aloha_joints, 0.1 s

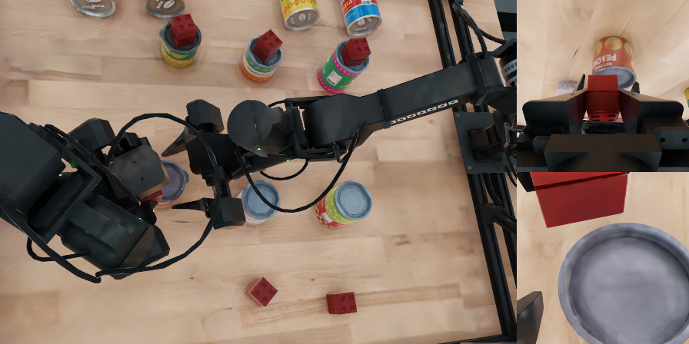R joints 6 134 92 3 -2 -2, -63 150 56, -12 78 -62, 99 15 0, 79. L joints -36 76 43 -38 -30 -55, -94 195 99, 22 -53 -82, 92 39 0, 31. Camera -232 206 697, 26 -27 -93, -9 -96 26
[-0.630, 1.319, 0.756, -0.670, -0.522, -0.967, 0.38, 0.096, 2.332, 1.600, 0.054, -0.043, -0.041, 0.99]

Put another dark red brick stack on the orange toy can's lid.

[-0.532, 1.223, 0.647, -0.573, -0.459, -0.791, 0.20, 0.099, 2.421, 1.656, 0.090, -0.039, -0.036, 0.96]
